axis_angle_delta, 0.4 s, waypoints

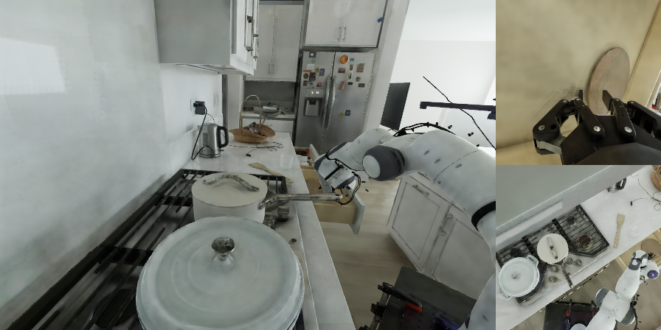R 643 -564 -155, 53 -32 -78, 67 -40 62, 41. Camera 196 586 426, 63 -69 -35, -73 -68 3

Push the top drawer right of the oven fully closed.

position: -1.5 1.3 1.8; rotation: -0.24 -0.38 0.89 0.5; gripper: 3.7
